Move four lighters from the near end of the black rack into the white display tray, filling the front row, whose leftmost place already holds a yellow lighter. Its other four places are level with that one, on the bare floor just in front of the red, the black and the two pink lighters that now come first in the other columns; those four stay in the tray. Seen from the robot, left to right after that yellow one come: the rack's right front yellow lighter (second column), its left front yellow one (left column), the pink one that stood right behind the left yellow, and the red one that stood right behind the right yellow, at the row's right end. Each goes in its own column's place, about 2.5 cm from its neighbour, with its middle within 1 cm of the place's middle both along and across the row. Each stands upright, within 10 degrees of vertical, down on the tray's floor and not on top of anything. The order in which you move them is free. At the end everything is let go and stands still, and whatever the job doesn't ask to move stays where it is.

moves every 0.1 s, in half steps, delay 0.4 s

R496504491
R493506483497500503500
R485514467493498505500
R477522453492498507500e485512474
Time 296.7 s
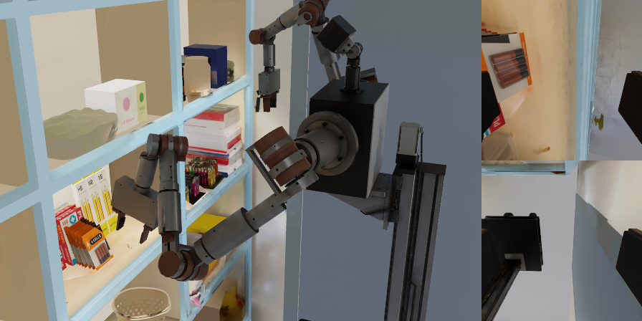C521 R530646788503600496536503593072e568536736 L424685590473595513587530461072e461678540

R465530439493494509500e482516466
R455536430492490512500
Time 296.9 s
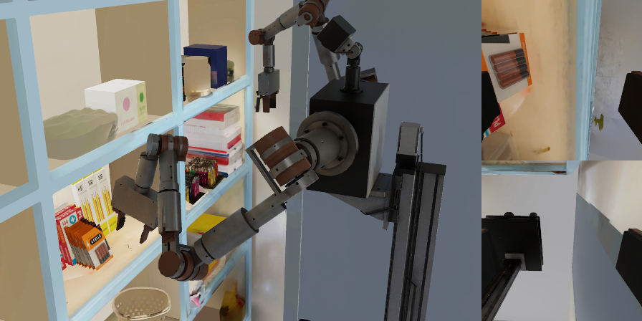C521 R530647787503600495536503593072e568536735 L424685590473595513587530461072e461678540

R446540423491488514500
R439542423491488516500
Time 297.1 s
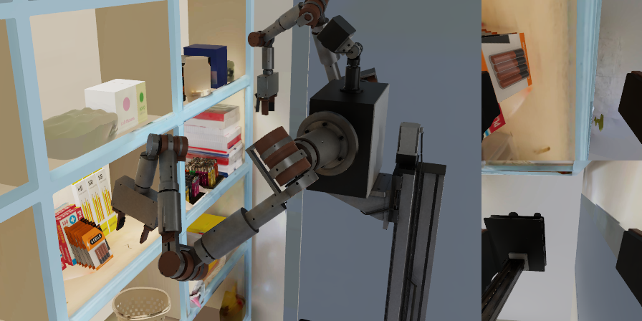C521 R528649782501600492534507594072e567536734 L424685590473595513587530461072e461678540

R434544427493488516500
R433544430493492516500
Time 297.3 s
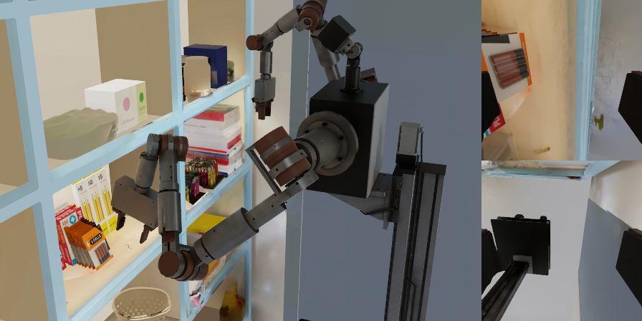C521 R523652775497599490531510594072e565538731 L424685590473595513587530461072e461678540

R432542437491510521500e486500525
R430540444490526528500e491494538
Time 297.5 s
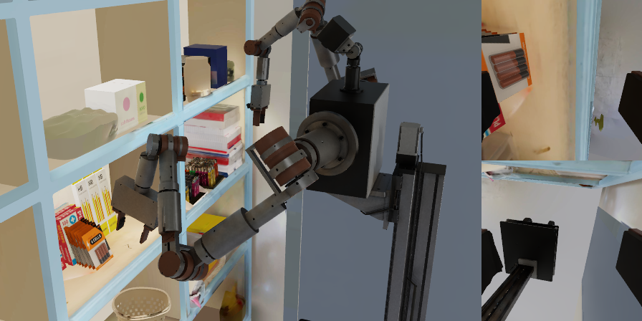C521 R517657767492599486526515595072e564539730 L424685590473595513587530461072e461678540

R434540449489532526500
R435540455489536522500
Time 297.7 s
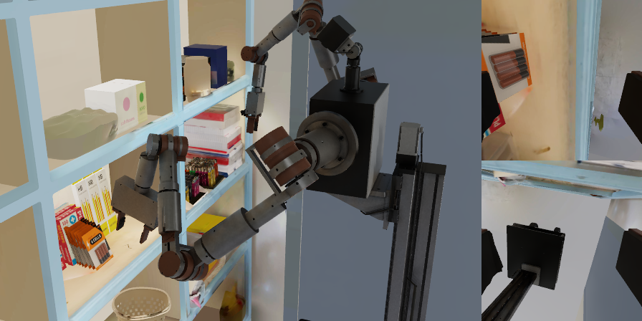C521 R510662759487598483521519596072e561540730 L424685590473595513587530461072e461678540

R450530466499534520500
R467520477507530519500
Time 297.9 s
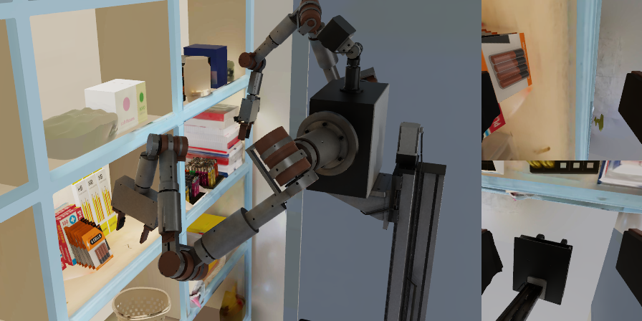C521 R501667752477596482524524594072e559541732 L424685590473595513587530461072e461678540

R479512485515522516500
R487506488519516514500
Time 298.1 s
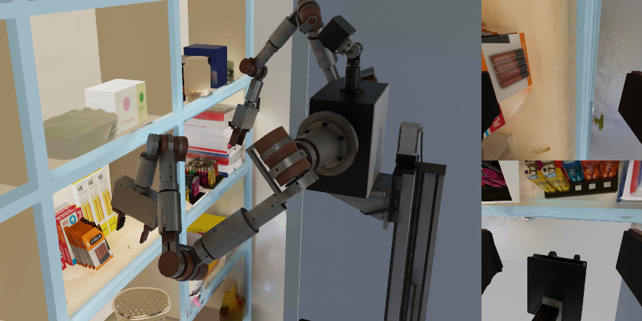C521 R494672747465592482533530590072e557541734 L424685590473595513587530461072e461678540

R488502492522510511500e489502526
R490502485517504506500e490510474
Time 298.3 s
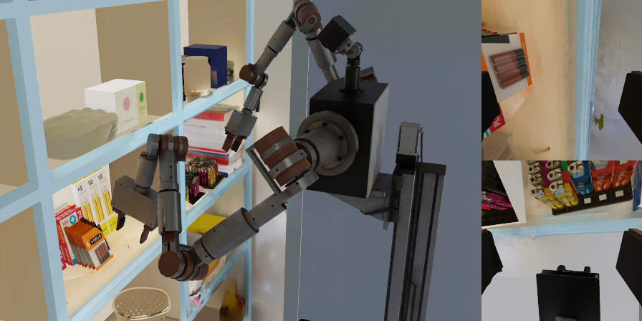C521 R489676744457589489542531586072e555543736 L424685590473595513587530461072e461678540

R487504494524500506500
R486504493524498506500
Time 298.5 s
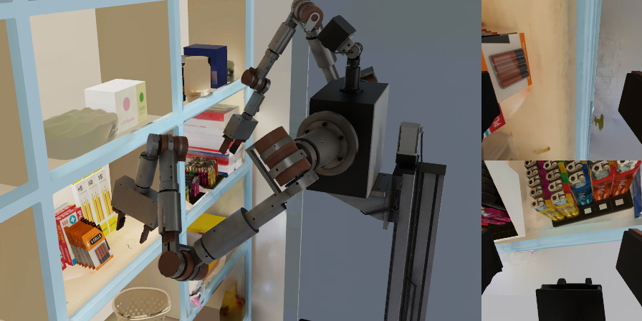C521 R487677743451587499546527584072e554543737 L424685590473595513587530461072e461678540

R489502494523496508500e481516486
R489502494522492511500e474516510
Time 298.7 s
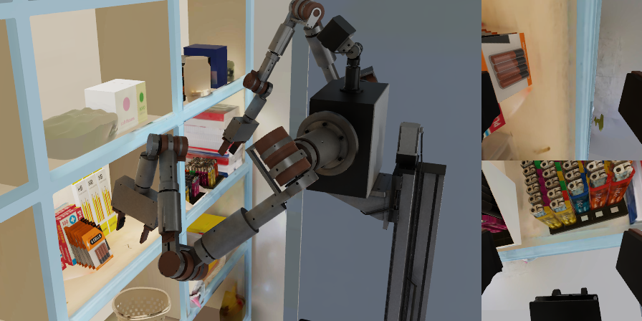C521 R486677742448585507548522585072e552543739 L424685590473595513587530461072e461678540

R489504489518490512500
R489504494519492514500
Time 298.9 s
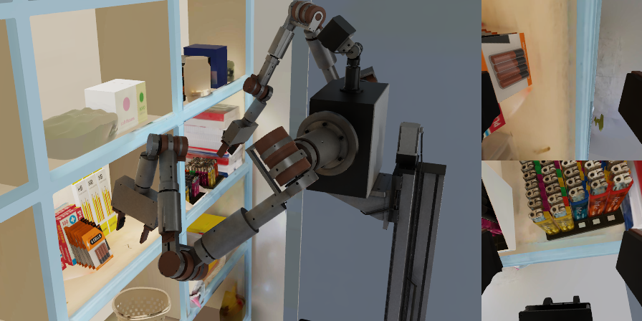C521 R485678741447584514547515587072e551545733 L424685590473595513587530461072e461678540

R491504495517490517500e467530503
R491504495516488517500e457534521
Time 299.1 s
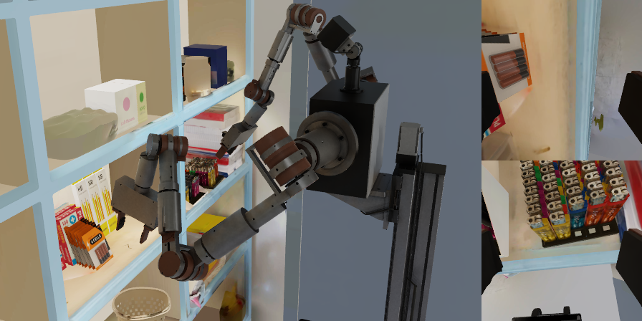C521 R483679741444580521544508589072e549547730 L424685590473595513587530461072e461678540

R495506493509488518500
R497504497507488519500
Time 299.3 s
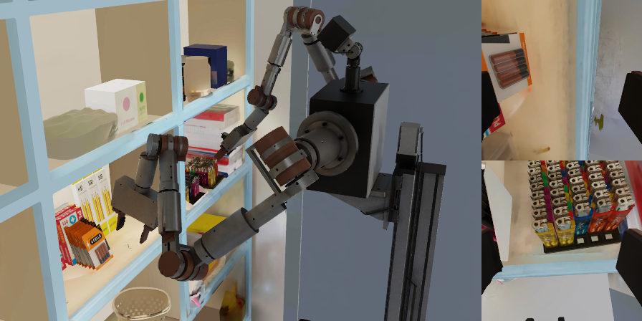C521 R482679740439575524541504591072e547550729 L424685590473595513587530461072e461678540

R499502498503490514500e424564651
R500502500499492509500e402616767
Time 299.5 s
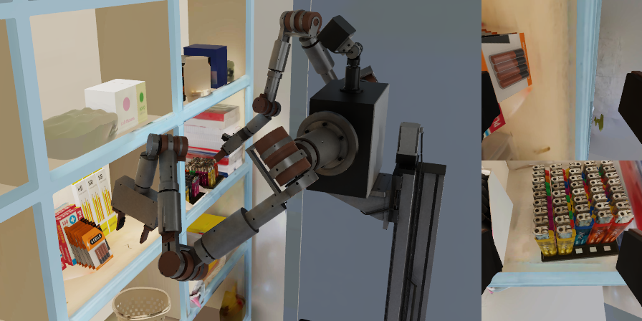C521 R481679740433569527537500593072e543553728 L424685590473595513587530461072e461678540

R506512504490500502500e452582655
R507512506491504499500e497508510
